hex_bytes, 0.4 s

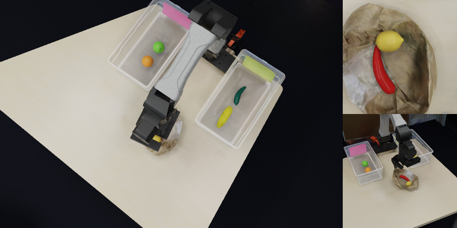R -29 975 178, -9 99 -4, -90 -7 43, 57. Camera 1092, 0 99 17, 100 0 0

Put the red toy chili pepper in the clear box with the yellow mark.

8897BA85D8367EC71F399
